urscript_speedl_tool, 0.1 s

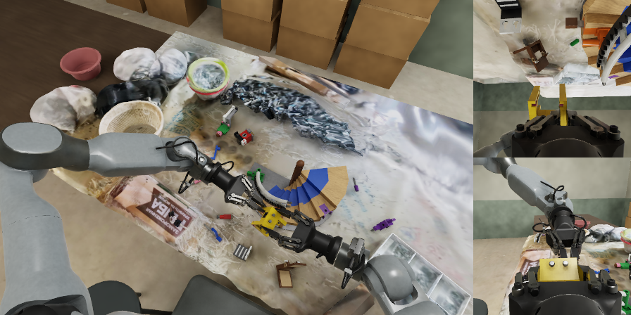R 87 735 262, -83 22 51, 52 -2 85, 58. L 81 753 294, 81 30 -50, 52 -2 85, 11. Camera 949, 0 85 53, 100 0 0

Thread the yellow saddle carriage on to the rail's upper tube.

speedl(in_tool([0.000, 0.000, 0.000, 0.00, 0.00, 0.00]), a=5) # right
rq_move(190) # right
speedl(in_tool([0.000, 0.000, 0.000, 0.00, 0.00, 0.00]), a=5) # left
rq_move(255) # left
